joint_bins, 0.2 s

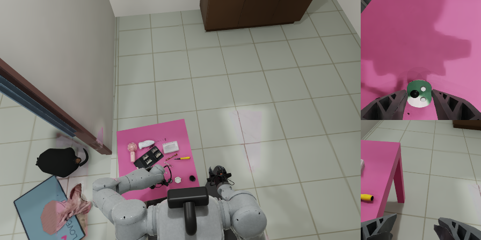R joints -138 -76 86 -108 9 4 -3, 254 -202 173, 80 11 -59, 14 -99 0, 45. L joints 54 -50 8 -85 101 -43 -28, 225 157 42, 0 0 -100, 64 77 0, 25. Camera 23 14 1504, 40 -2 -92, -8 -100 -2

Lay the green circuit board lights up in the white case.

128 128 128 128 128 128 128 142 128 128 128 129 128 128 128 70
